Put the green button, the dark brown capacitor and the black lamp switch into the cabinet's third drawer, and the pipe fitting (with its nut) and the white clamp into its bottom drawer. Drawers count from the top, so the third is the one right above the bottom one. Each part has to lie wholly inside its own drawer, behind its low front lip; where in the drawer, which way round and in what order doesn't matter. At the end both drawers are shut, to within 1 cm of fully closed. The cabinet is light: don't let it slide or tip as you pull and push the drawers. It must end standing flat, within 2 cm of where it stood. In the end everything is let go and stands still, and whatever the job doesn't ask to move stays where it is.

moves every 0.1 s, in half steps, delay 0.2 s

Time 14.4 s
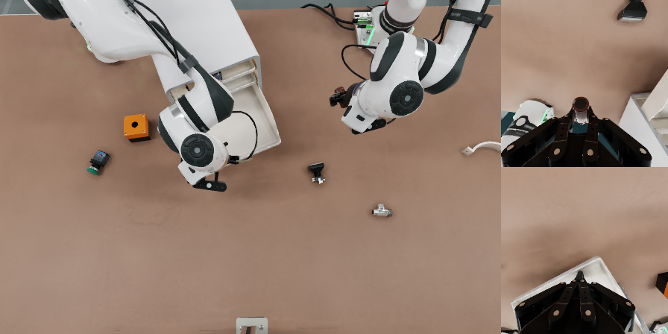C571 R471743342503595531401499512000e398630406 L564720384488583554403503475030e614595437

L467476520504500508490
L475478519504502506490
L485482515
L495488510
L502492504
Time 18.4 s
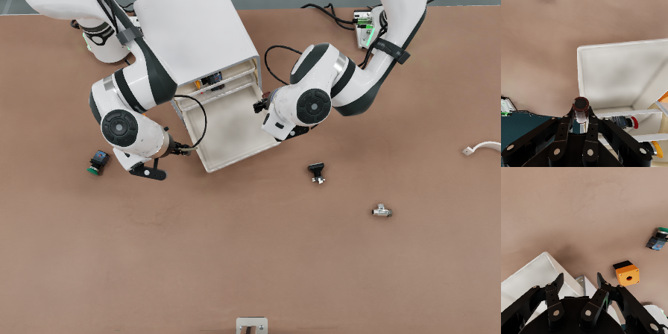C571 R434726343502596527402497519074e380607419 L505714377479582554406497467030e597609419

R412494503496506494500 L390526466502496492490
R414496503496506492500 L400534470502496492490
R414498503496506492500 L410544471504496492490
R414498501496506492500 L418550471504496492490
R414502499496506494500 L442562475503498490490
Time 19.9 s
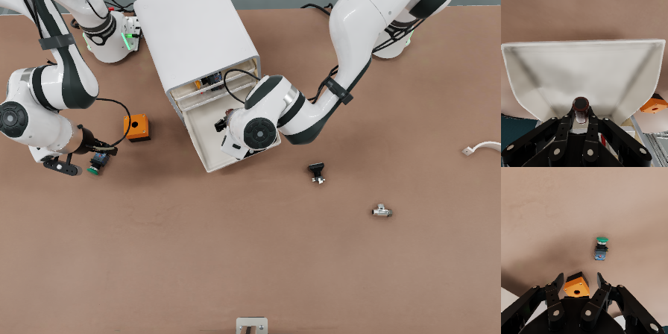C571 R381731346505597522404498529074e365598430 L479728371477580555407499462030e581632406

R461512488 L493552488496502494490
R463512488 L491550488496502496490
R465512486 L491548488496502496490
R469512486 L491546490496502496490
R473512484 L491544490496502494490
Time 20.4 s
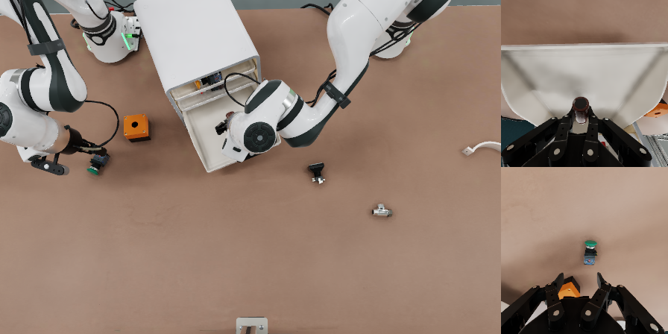C571 R370735347506598521405499530074e363598430 L479732371477580555408499462030e581634406

R477512481 L491542490496502494490
R479514481 L491542490494502494490
R479516481 L491542490494502496490
R477516479 L491544490494502496490
R481514479 L493542490496502494490
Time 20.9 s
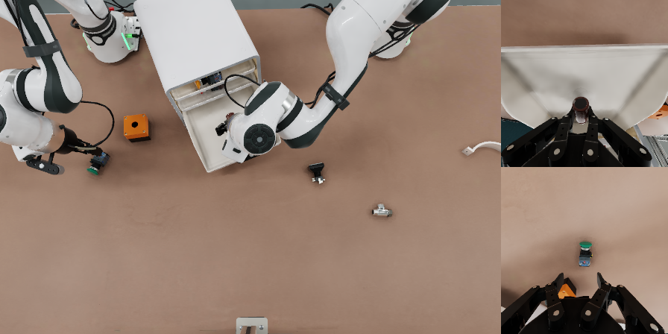C571 R366736348506598521405499530074e362598429 L479734371477580555408499462030e580634405

R487510479 L494540492496502494490
R491508479 L494538492496502494490
R493508478 L493536490496502494490
R493506478 L493536490496502494490
R493506478 L492530492
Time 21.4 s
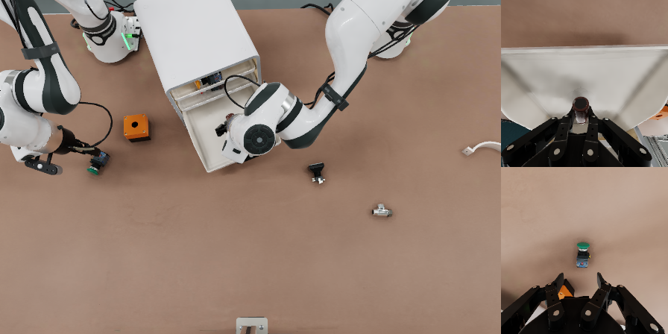C571 R365737348506598521405499530074e362598429 L479735371477581555408499462030e580635405

R495506480 L492522494
R499504482 L494510496
R503502484
R505500488 L502494498
R508498494 L504492500
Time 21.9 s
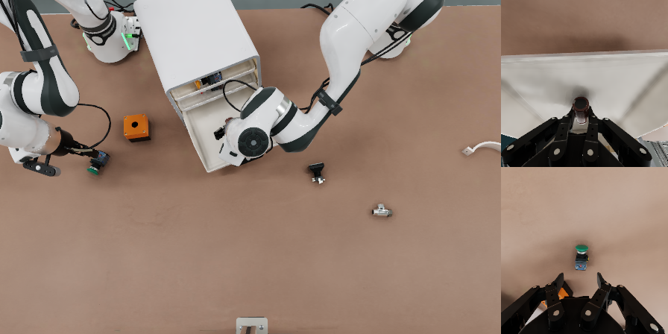C571 R363738347506598520404500529074e362599428 L477740370479582554407500463030e578639404

R506498500 L504494504
R504498502 L506496504
R502498504 L506496506
R500498504 L506496506
R500498504 L506496506
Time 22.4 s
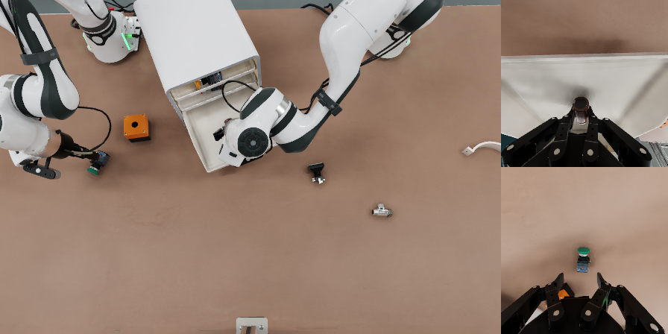C571 R364739345506598519404500529074e362599427 L477740369479582553407500462030e578639404

R500498504 L506496506
R500498504 L506496506
R500498504 L506496506
R500498504 L506498506
L506498504
L504498502
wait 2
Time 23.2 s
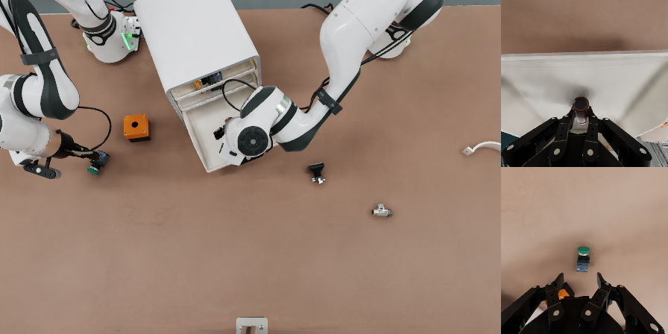C571 R364739346506598520404500529074e362599427 L477739370479582553407501463030e578638405

hold
hold
hold
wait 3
L498500500500500502519
L498500500500500502519
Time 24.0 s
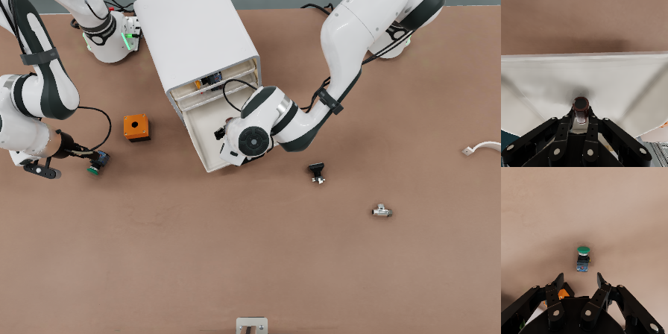C571 R364739346507598520404500529074e362599427 L478739370479582553407501462030e578638404

L498500500500500502519
L498500500500500502513
hold
hold
hold
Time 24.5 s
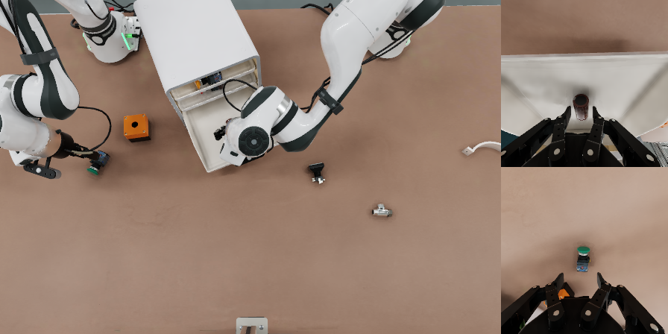C571 R364739346507598520404500529074e362599427 L478739370479582553407501462049e578638404

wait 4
L498480500
L498460500
L508418496500500500536
L520382495500500500536
L549404485494500498535
L575440478486500497521
L591480477482500495508
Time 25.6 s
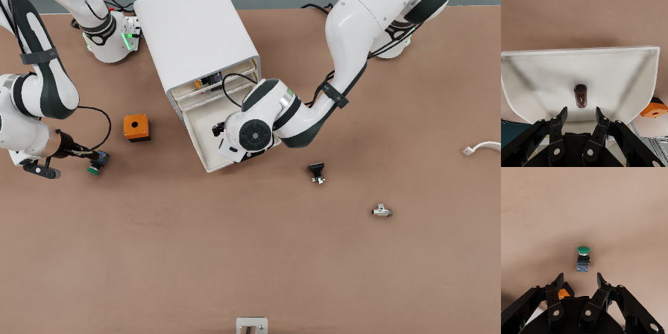C571 R364738345507598520404500529074e362599427 L478729368478583552407498463071e581633406

L599512472478502495500
L602526468476502493500
L600530466474504494500
L600528464474504494500
L598524462474504496500
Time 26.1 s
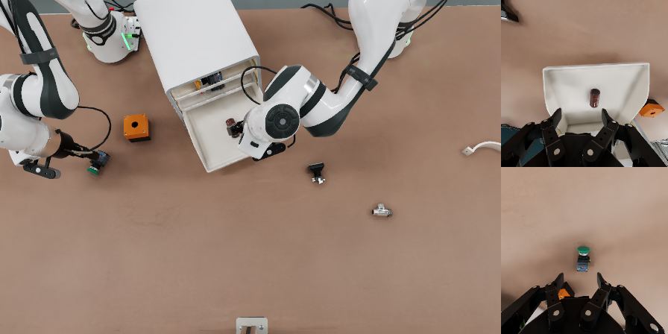C571 R364738345507598520404500529074e362599427 L493724363478588543407495463085e589621410

L598520460474504496500
L598520460474504496500
L598518460472504496500
L596518460474504496500
L594516460474506496500
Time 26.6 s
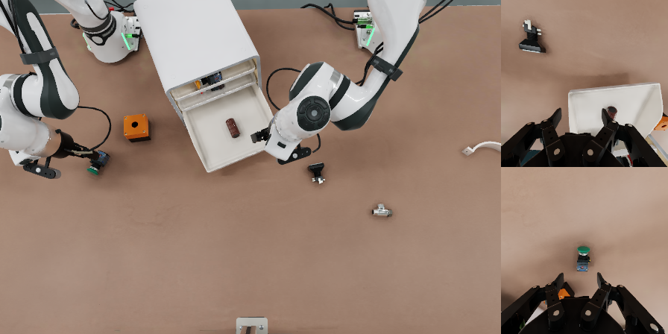C571 R364738346507598520404500529074e362599427 L508729357479593532407491465085e595613415

L594514458474506496500
L592514457474506496500
L590514457474504496500
L590514457474504496500
L584510459476504495500
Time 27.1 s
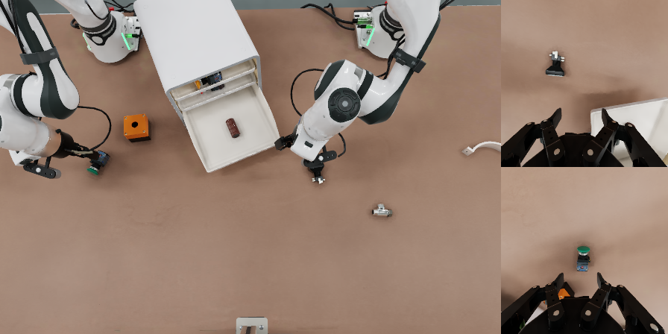C571 R364738346507598520404500529074e362599427 L528735349481597517406487469085e601607420

L562504468480504495500
L550500471482504497500
L542498471484504497500
L538498472486504497500
L537498474488504497500
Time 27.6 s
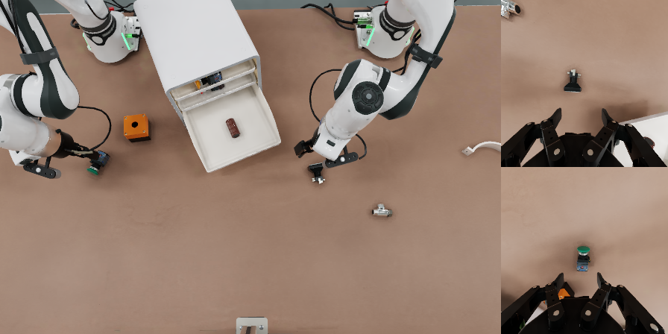C571 R364738346507598520404500529074e362599427 L541738344482598505406484471085e605604422

L531498474488504497500
L525496477490504497500
L519494477490504497500
L517494477492504498500
L517492477492504498500
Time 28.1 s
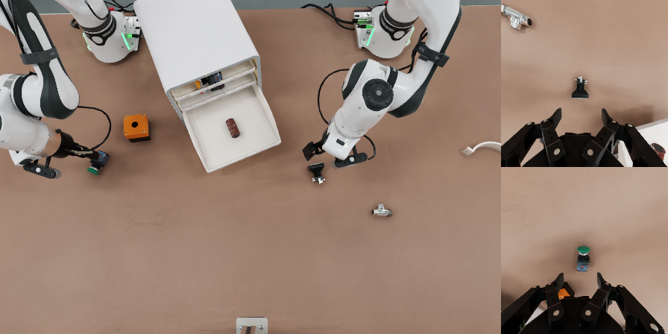C571 R364738346507598520404500529074e362599427 L547740342483598500405483473085e606603423

L519494477492502498500
L513492479492502498500
L507490482494502498500
L503488484496502498500
L499488484
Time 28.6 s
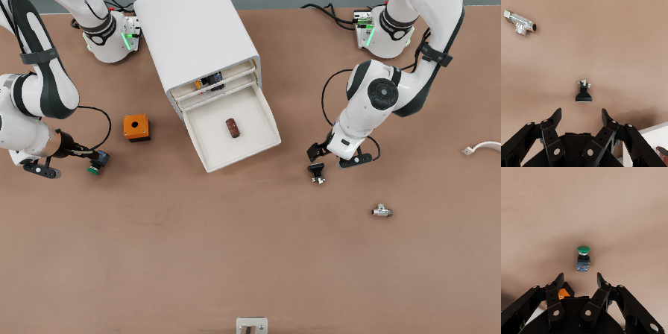C571 R364738346507598520404500529074e362599427 L550741341482598498405483473085e607603423

L499488484
L499490484
L499490484
L499492486
L495496490
L496500494
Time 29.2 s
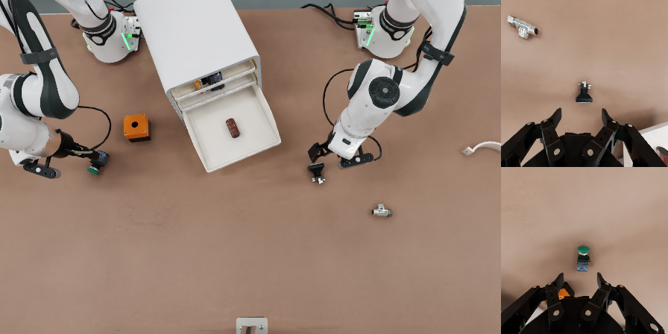C571 R364738346507598520404500529074e362599427 L551739340483598496405483474085e607603424

L494502498
L496504500
L496504502
L498506502
L498506502
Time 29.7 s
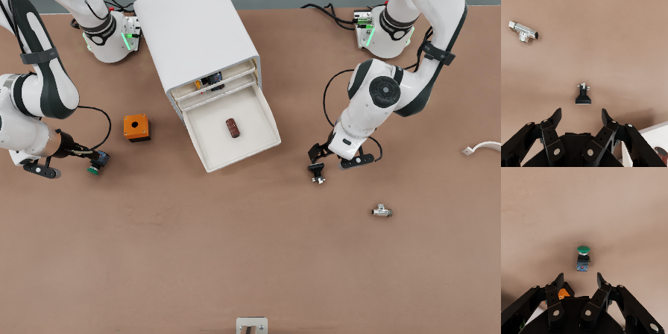C571 R364738346507598520404500529074e362599427 L551739339483598495405482475085e607603424

L498504500
L498504500
L498504498
L498504498
hold
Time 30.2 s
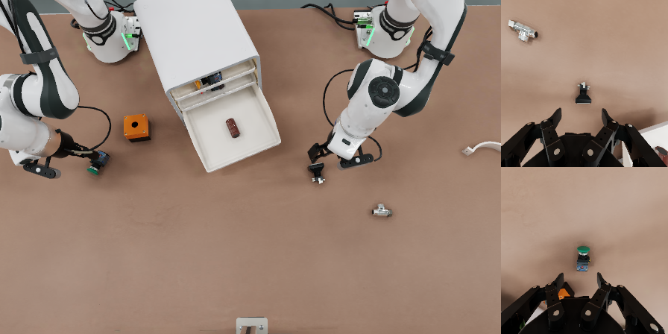C571 R364738346507598520404500529074e362599427 L551739339483599496405483475085e607603424

hold
hold
hold
hold
hold
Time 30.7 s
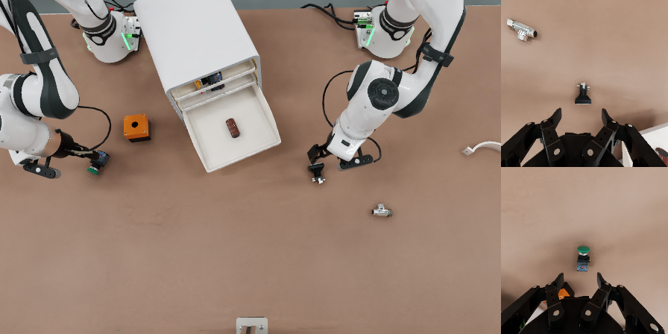C571 R364738346507598520404500529074e362599427 L550739339483599496405483475085e607603423

L498516502500502500500
L496534500500504500500
L490562501498508500500
L486584497498510500500
L484592493496512500500
L481592489496512502500
L485576485496510502500
L487562485494508502500
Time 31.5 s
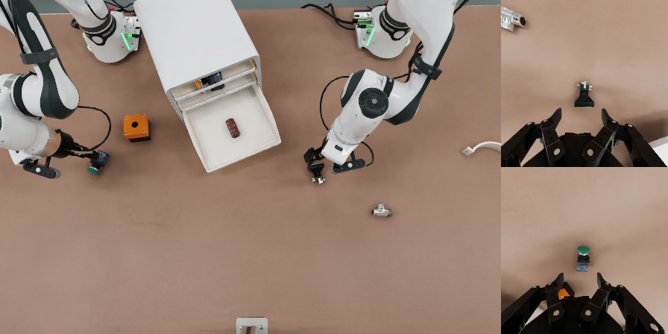C571 R364738346507598520404500529074e362599427 L549749340484599498404484477085e605607418

L491536484494506502500
L495516486494504502500
L497502488494504502500
L499496490494504502500
L502496492494504502500
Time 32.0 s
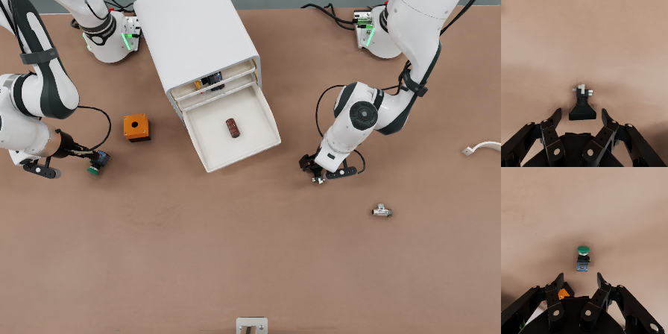C571 R364738346507598520404500529074e362599427 L547761340484599499404484478085e602614411

L502498494494504502500
L502498496496504500460
L502500500498502500460
L502502504498502500460
L502502504500502500460
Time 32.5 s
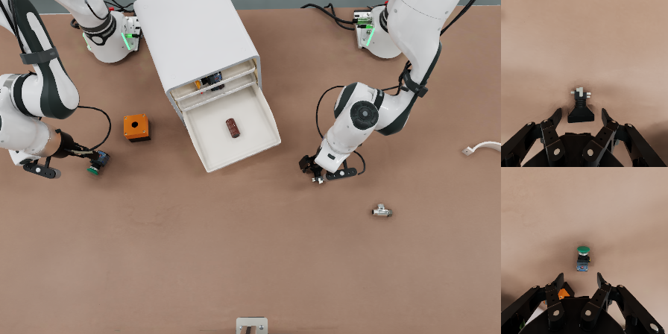C571 R364738346507598520404500529074e362599427 L547760338483599497403483480076e602614411

L502502506500500500460
L504502506500500500460
L504502506500500500460
L504502506
L504502506
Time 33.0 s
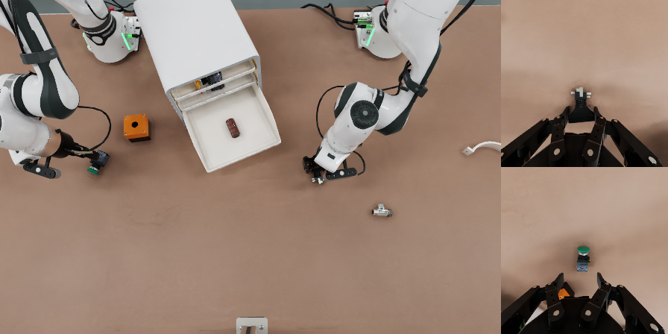C571 R364738346507598520404500529074e362599427 L547760338483599496403483481055e602614411

L502502506
L502502506
L504482506
L504464506
L493428512
L477394515502498498490
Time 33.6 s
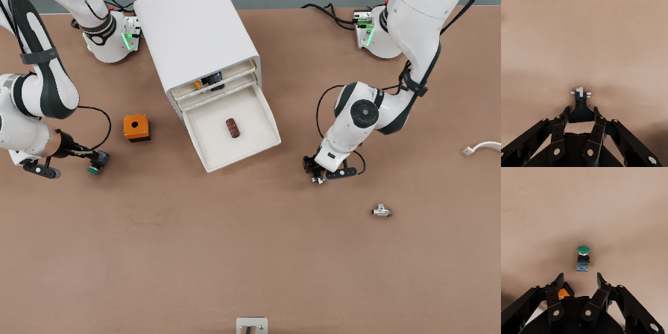C571 R364738346507598520404500529074e362599427 L547760338483598496403483481055e602614411

L451366527504498496490
L430352538504496494490
L418350545502496494490
L416354543502496494490
L441394525502496494490
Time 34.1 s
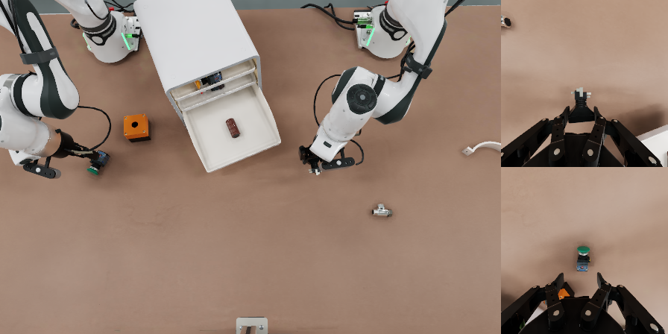C571 R364738346507598520404500529074e362599427 L543747341484599497403484482055e602607419

L468432508502494496490
L488466493500494496490
L497484488500494498490
L497486486
L497486488
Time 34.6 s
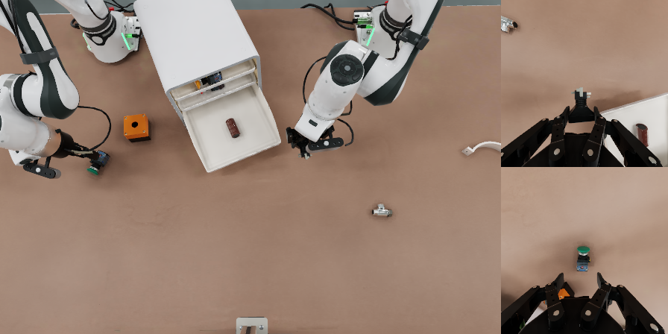C571 R364738346507598520404500529074e362599427 L532731348486599497403486482055e603601429

L495486488
L495488488
L496492492
L498496496
hold
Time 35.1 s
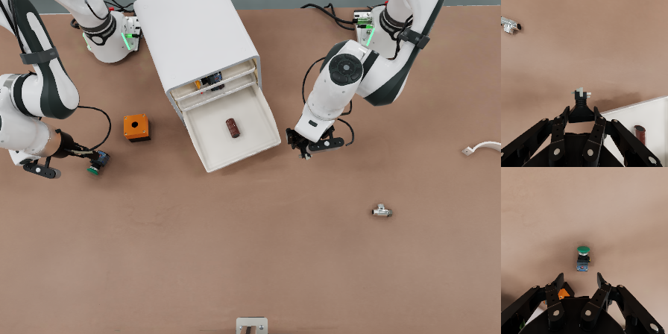C571 R364738346507598520404500529074e362599427 L532729347487599497403487480055e603601429

L498502502
L496504502
L498504502
hold
hold
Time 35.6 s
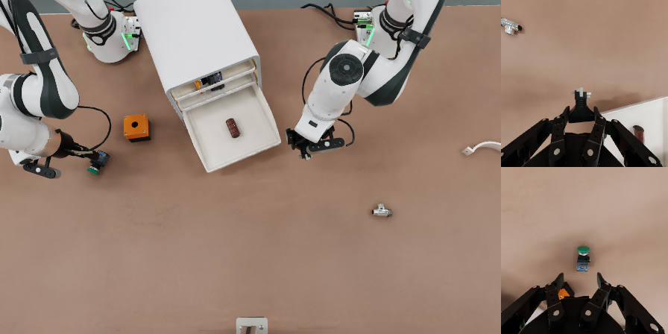C571 R364738346507598520404500529074e362599427 L532729347487599497403487479055e603601429

hold
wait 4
R502518504 L496498500
R503536510500502500500 L496498500
R505554514 L471490514500500498490
R505568516 L445482525
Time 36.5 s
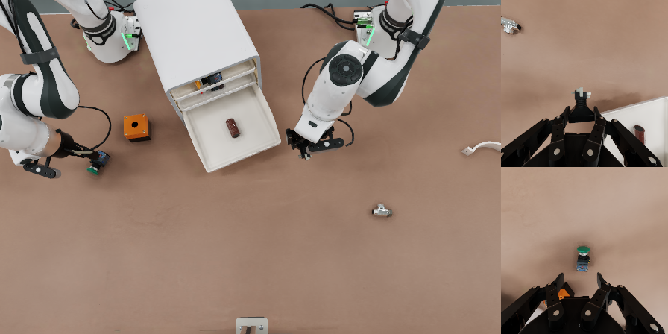C571 R364739346506598519404500529074e362599427 L532729347487599497403487480054e602601429

R507574514502504500500 L424476537
R509574510 L412472543502500496490
R508570508 L411474545
R508566506 L412474543
R508558504 L414476539
